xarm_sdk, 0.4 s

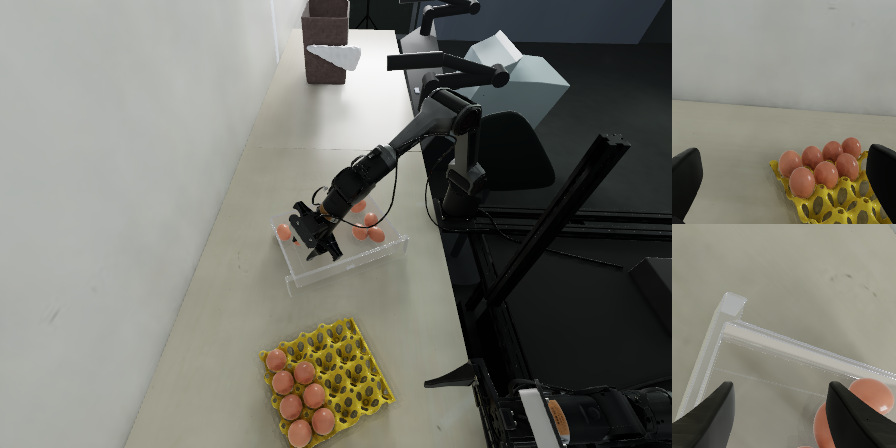R 428 -69 121, 49 5 -87, 63 -71 31, 52. L 185 309 224, 99 8 -12, 9 -99 5, 98. Camera 330 399 736, 3 -66 -75, -100 -5 0
right.set_servo_cartesian([428.1, -68.7, 121.2, 160.4, -22.2, 49.3])
right.set_gripper_position(451)
left.set_servo_cartesian([184.9, 309.4, 223.7, 156.8, -82.3, 28.1])
left.set_gripper_position(850)

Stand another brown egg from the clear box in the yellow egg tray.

right.set_servo_cartesian([441.0, -113.6, 106.2, 160.6, -10.5, 43.6])
left.set_servo_cartesian([185.0, 309.2, 223.7, 156.0, -82.2, 28.8])
